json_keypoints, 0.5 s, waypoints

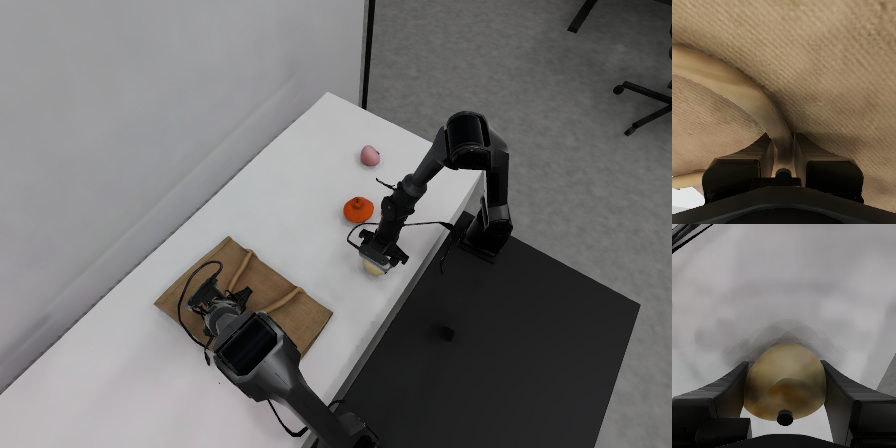R 196 -116 21, 0 25 -97, -100 0 0, 59. L 426 220 40, 36 -21 -91, 14 97 -17, 16. Camera 13 324 1021, 30 -41 -86, -81 -59 0
{"right": {"points": [195.9, -146.7, 137.5, 235.6, -116.3, 21.6, 156.8, -116.6, 21.3]}, "left": {"points": [383.0, 245.7, 149.3, 428.5, 237.7, 37.1, 423.4, 202.9, 43.2]}}

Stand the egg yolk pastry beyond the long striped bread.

{"right": {"points": [202.6, -157.9, 194.1, 239.2, -126.9, 78.0, 164.9, -127.8, 78.1]}, "left": {"points": [381.6, 240.3, 200.4, 427.2, 229.4, 88.9, 423.0, 200.0, 94.1]}}
